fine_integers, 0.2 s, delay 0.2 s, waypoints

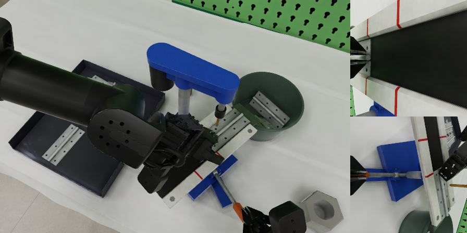R 409 -181 120, 49 59 -64, 76 -64 0, 0. L 525 -36 170, 60 -25 -76, 38 93 0, 7. Camera 216 -96 772, 46 23 -86, 45 -89 0
40895,-18084,11992,-23222,-10783,-10829,0,52511,-3638,16991,4651,23965,-1771,725

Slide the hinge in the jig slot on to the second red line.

40881,-18078,11725,-23150,-10818,-10844,0,52599,-3729,16895,4685,23991,-1720,2034
